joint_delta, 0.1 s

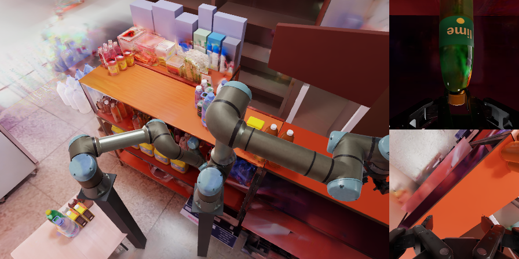R joints -22 -90 90 -106 -71 -39, 3 -901 754, 23 -36 -91, 93 37 9, 88. L joints 32 10 44 -226 -58 -4, 704 -297 220, 90 -42 -12, 42 91 0, 30. Camera -480 -291 1541, 63 8 -77, 12 -99 0

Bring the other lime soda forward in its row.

L501500500499493501471
